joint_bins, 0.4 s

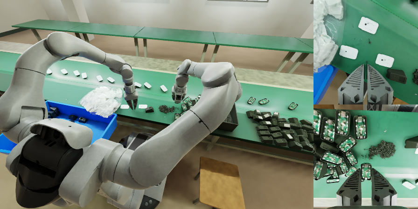R joints 41 -37 -142 -87 -30 37 28, 649 -219 87, 40 5 -91, -11 99 1, 40. L joints -44 10 154 -89 141 18 46, 506 104 28, 0 0 -100, 53 -85 0, 9. Camera -82 -273 751, 67 21 -71, 30 -95 1

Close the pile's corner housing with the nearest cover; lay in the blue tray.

130 132 134 129 177 133 148 62 124 145 130 125 120 134 125 20
